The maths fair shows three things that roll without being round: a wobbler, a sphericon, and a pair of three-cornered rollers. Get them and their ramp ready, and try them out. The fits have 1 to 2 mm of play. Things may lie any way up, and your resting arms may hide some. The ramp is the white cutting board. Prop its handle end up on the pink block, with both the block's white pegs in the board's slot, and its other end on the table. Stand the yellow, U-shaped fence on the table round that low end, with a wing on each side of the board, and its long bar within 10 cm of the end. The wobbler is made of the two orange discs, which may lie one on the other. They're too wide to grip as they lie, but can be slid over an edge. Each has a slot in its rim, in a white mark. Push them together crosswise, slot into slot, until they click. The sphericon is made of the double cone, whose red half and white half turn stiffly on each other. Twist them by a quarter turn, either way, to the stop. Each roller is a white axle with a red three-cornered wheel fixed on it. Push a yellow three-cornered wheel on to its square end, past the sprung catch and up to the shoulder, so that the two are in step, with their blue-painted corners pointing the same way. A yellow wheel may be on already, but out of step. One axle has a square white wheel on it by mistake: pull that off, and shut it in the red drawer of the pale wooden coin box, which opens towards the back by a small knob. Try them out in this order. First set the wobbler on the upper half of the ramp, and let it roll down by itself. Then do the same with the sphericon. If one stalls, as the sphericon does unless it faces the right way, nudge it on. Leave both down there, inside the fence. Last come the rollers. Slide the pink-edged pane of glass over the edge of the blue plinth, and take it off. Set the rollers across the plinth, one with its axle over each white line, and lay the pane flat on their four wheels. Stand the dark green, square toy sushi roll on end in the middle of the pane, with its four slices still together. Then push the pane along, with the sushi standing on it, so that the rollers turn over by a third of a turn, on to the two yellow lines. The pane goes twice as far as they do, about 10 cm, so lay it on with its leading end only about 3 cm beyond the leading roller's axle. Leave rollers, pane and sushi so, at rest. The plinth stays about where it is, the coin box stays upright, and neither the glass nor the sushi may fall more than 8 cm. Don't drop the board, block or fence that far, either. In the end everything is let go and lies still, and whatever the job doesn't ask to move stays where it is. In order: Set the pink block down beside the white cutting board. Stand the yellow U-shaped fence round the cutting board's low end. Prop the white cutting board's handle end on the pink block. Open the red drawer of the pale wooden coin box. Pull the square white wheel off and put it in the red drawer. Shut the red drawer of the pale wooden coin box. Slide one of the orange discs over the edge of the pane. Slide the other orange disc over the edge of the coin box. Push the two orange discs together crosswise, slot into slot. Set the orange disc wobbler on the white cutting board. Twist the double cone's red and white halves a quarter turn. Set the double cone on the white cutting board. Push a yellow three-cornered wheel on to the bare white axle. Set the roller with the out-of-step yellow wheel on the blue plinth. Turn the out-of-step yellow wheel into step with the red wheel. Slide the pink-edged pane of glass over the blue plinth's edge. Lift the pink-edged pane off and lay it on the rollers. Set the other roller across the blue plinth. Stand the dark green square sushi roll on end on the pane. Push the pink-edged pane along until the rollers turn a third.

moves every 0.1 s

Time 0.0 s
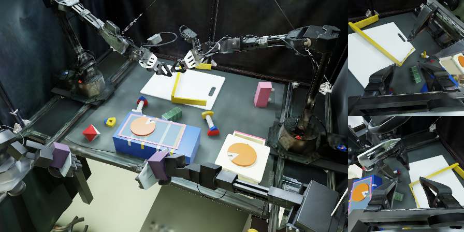C544 R502651486425557534551516585062 L496662485576563514546463419063

R504496503500500499500
R507492507500500497500
R518484515501500495500 L502503506498497503500
R526474523502500494500 L504506512496494507500
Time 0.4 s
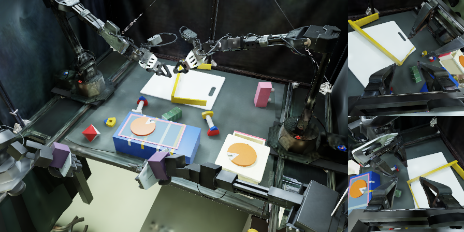C544 R506652488429563532550514585062 L495664486574566515548464420063

R536468530502500492500 L510511526491486514500
R542467532502499491500 L516514536487480519500
R547470531502498490500 L519516544483475523500
R549473529501498490500 L520517545481473524500
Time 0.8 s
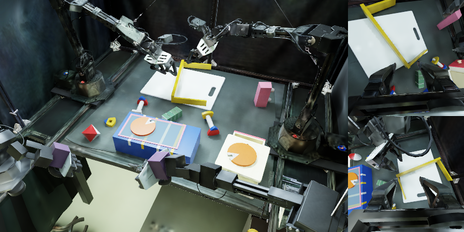C544 R521647498439573530550507586062 L499671498551584518573470438063

R552478524500497491500 L520518545481473525482
R553481521499496491500 L519518544481474525482
R554483517498496493500 L519517542482475524489
R554484514497495494500 L519514541483475523500
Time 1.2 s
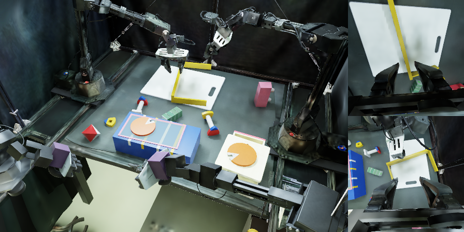C544 R540645504448582523545504589062 L505679514516598509595488470045

R554487510497495496500 L516509532487481517500
R555488507496495497500 L512504523490487511500
R555491502496494498500 L509498512495494504500
R554493498495494499500 L506494505498498501500
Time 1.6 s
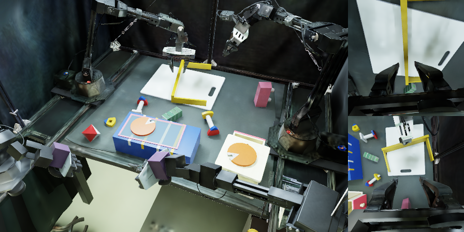C544 R560645506452586513538507592062 L507684521499600500599500485045

R553497493495494502500 L505492502
R553501489495493504500 L505492502
R553505485495493506500 L505492502
R551507482495494508500 L505492502500500497500
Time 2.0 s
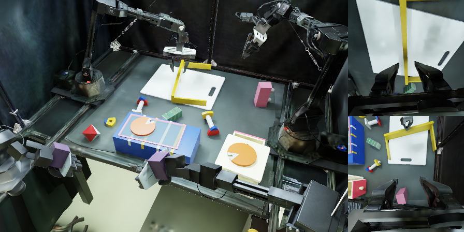C544 R579647503448585503529514595062 L507683521499600500599501485045

R547509479496494511500 L503493502
R545512476497494513500 L503494502
R542516474500494516500 L502494502
R540520473502496518500 L502495501
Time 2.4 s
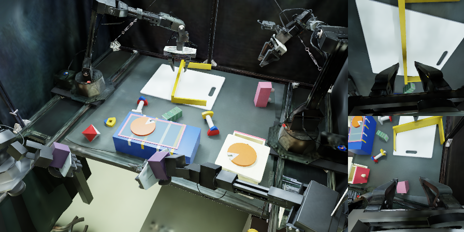C544 R596654495436577496517520597062 L508682522500600500599500485045

R536525473505498520500 L501496500
R532528474507499522500 L500498500
R528535477509500522500
R525539479510502521500
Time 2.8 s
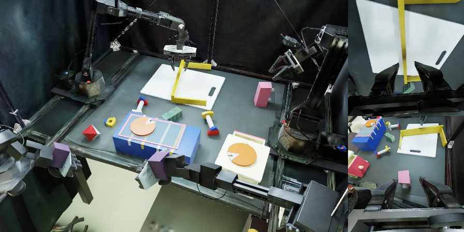C544 R607663487421562499509513599062 L508681522501600500599499485045

R519540483509503518500
R515539486508504516500
R509530491506503511500
R505521494504503508500
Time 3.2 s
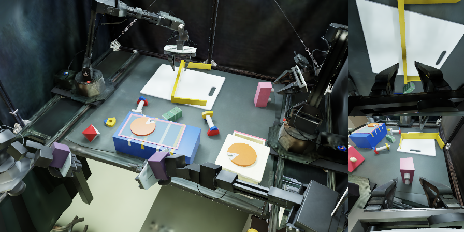C544 R614677482411545508510502600062 L508681522501600500599499485045

R502511496501502505500
R499504498500501503500
R499500498
R498499498
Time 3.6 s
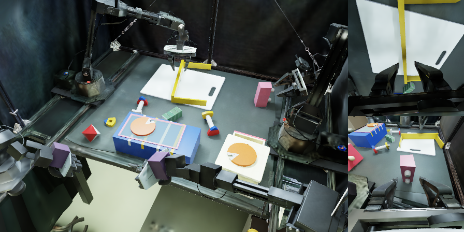C544 R614679481410544509510502599062 L508681522501600500599499485045

hold
hold
hold
hold
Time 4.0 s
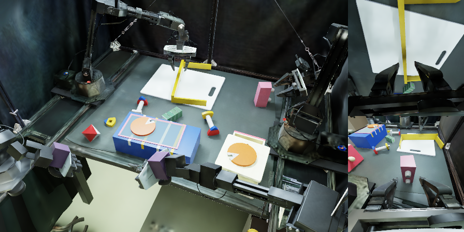C544 R614679481410543509511502599062 L508681522501600500599499485045

hold
hold
hold
R495503501 L499503502
R490505502500498500500 L497506504
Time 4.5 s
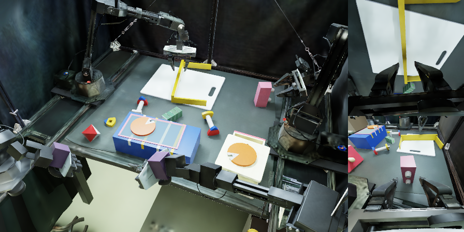C544 R613679481410542509511502599062 L508682522501600500599499485045

R481510502500497500500 L497514505
R475511503500496499500 L496518505
R479509502500497499500 L497516503
R484507501 L498519502
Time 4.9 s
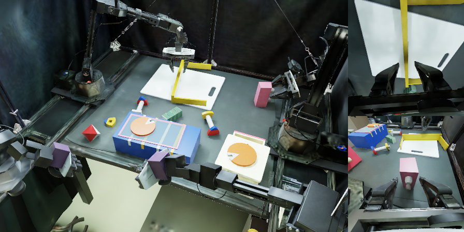C544 R607682482410542506508502600062 L507685524502600500599498485045

R487507501 L499520501
R488506501 L499522500
R490504500 L499517500
R493503500 L498516500
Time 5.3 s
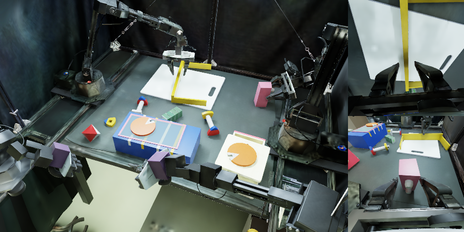C544 R604684482410542507508502600062 L507689524503600500599497485045

R495503500 L498515500
R495503500 L498516500
R495503499 L498515500
R496502499 L498515500
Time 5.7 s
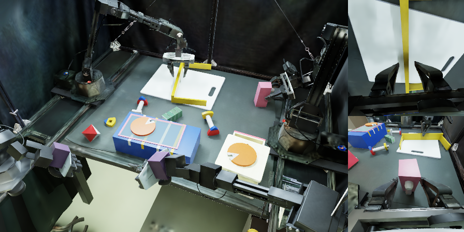C544 R603684482410542507508502600062 L507692524503600500599497485045

R497501500 L498514500
R497501499 L498511500
R497501499 L498509500
R498501500 L497508500
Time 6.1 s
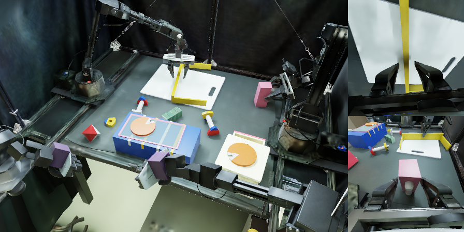C544 R602685482410542507508502600062 L508694524503600500599497485045

L497508500
L498505500
L499503499
hold
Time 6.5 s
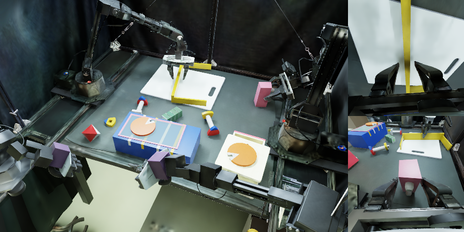C544 R602685482410543506508502600062 L507695524501600500599499485045

hold
hold
hold
R500500500500499500460 L501499500500500500460
R500500500500499500460 L500500500500500500460
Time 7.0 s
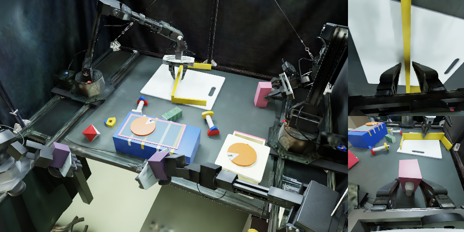C544 R602685482410543506507502600047 L507696524501600500599499485022

R500500500500499500460 L500500500500500500470
R501500500500500500460 L500500500500500500488
R501500500500500500460 L500500500500500500488
R500500500500500500460 L500500500500500500487
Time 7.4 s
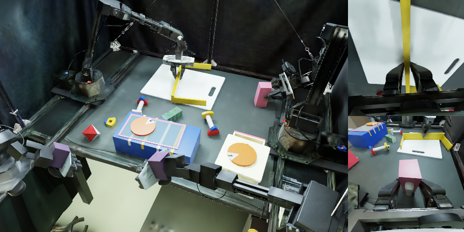C544 R602685482410543505507502600044 L507696524501600500599499485014

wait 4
R500495501 L500496500
R500491500 L500492500
R499483502499501499490 L495484502500501500490
R498475504498503498490 L491477505500502499490
R495476507493508494490 L479472512499505498490
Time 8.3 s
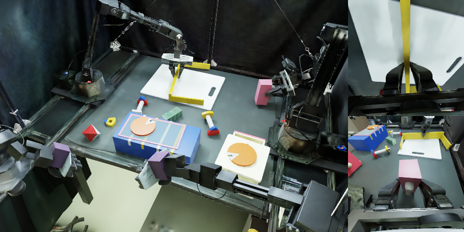C544 R601680482411544506510507599044 L504693524499600499598501482014

R492480509489513491490 L468470517499508497490
R489486510485517488490 L460474520499509498490
R486491510482519487490 L458476520499509498490
R485495510481520487490 L467482515499507498490
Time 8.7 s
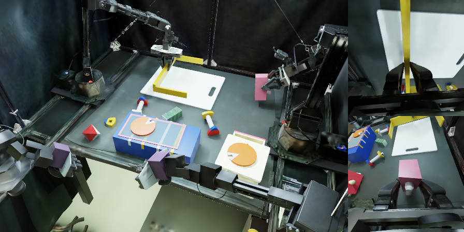C544 R598676486420559511532525591044 L490686531499600498595500470014

R486497510482520487490 L476486510499504498490
R487498510482520486490 L488491504
R488499511482520486490 L496494500
R488498514483519486490 L501495499
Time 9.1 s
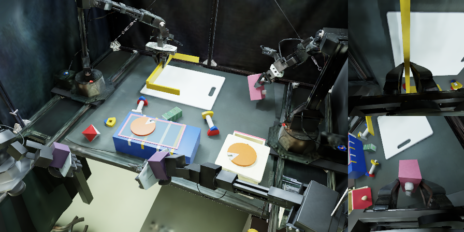C544 R593677487433574511556539573044 L485684533500600497595500468014

R489498515484519486490 L502495499
R489498516484519485490 L502495500
R488499516484518486490 L502495500
R488501516483518486490 L501496500
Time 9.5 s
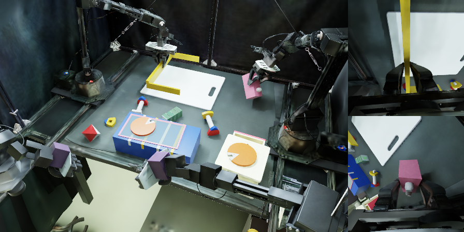C544 R588678491452588504581542542044 L485684533500600497595499468014

R488503516483518486490 L501497500
R487503516483519486490
R487504515483518486490
R487505515482518487490
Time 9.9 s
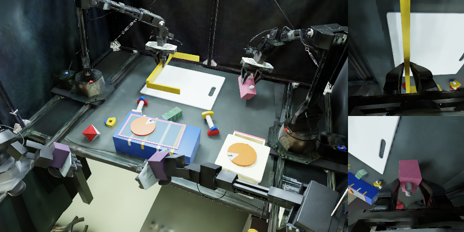C544 R584681494467594492593534514044 L485683533501600497595498468014

R487505515482518487490
R487506515482519487490
R486507515482518487490
R487508514483518488490
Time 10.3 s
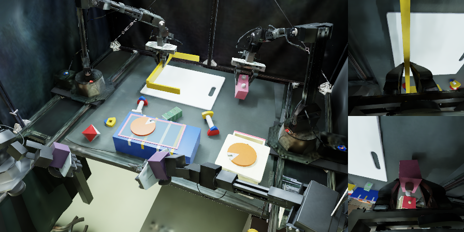C544 R580685498481594472597513480044 L485683533501600497595498468014

R487509514484517489490
R489507512488513492490
R492503510492509495490
R495499507498504497490
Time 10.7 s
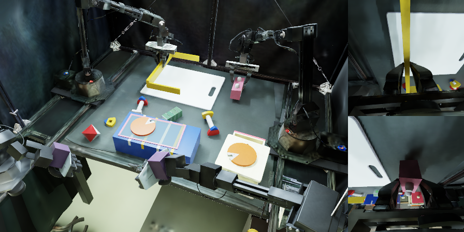C544 R577689500486590459594499465044 L485683533501600497595498468014

R497496506
R498495506
R498495506
R498494505
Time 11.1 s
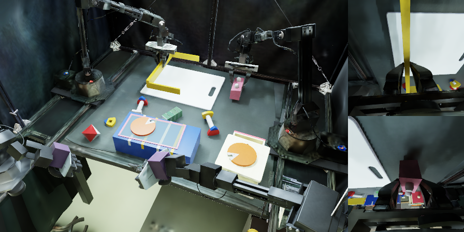C544 R576690500487590458593497464044 L485683533501600497595498468014

R498494505
R499495504
R499495503
R499495503
R499496503
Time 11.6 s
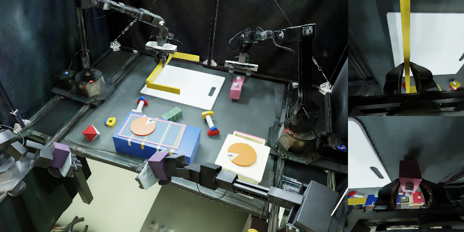C544 R576689501487590459593497464044 L485683533501600497595498468014

R500497501
R500497501
hold
hold
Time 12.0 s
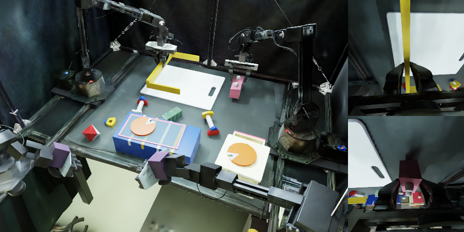C544 R576689502487591460593498464044 L485683533501600497595498468014

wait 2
R500503500
R501507500499499500490
R501510500
R501513499499498500490
R501515499
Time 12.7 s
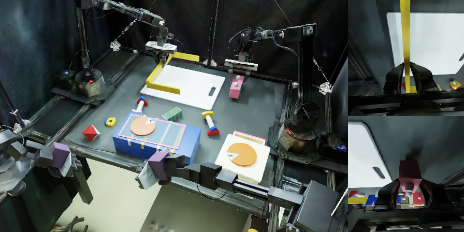C544 R576689503486591462593499465044 L485683533501600497595498468014

R502515497
R502515496
R502517495497499499490
R502516494497499499490
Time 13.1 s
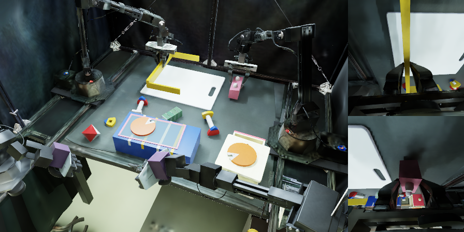C544 R576691503486592463594500465044 L485683533501600497595498468014

R502515494497499499490
R503514493496498499490
R503513493496499499490
R503512492496499499490
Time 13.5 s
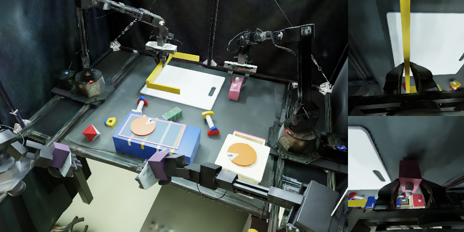C544 R576692504486592463594500465044 L485683533501600497595498468014

R502511493497499499520
R502511493497499499520
R502510493497499500517
R502508494497499500500
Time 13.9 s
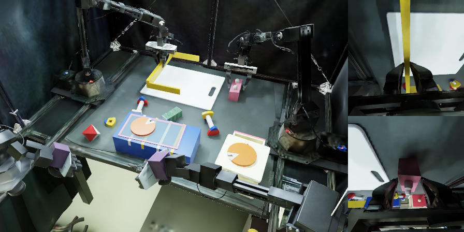C544 R576694502486591461594499466062 L485683533501600497595498468014

R501506497
R501503498
R501502499
hold
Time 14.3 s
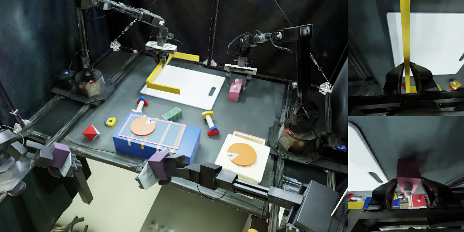C544 R576695502487591460594499466062 L485683533501600497595498468014

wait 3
R500492500
R500485500
R497469501502500499500
R492454505506501498500
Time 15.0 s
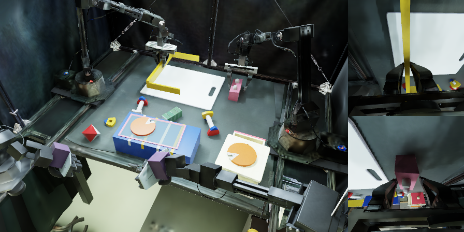C544 R576691501488590458594497466062 L485683533501600497595498468014

R476455508515502496500
R461464509523502493500
R450488510528501492500
R446507509529501491500
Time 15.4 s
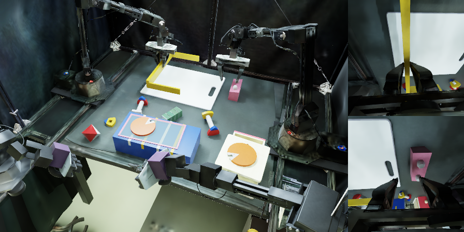C544 R563683503495598481592497462062 L485683533501600497595498468014

R460516506522500493474
R473515505516500495474
R489509505509501498485
R497505504504501499500
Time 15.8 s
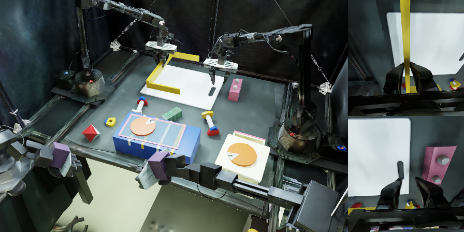C544 R554688504500600499593500462037 L485683533501600497595498468014

R500502503
R501501502
hold
hold
hold
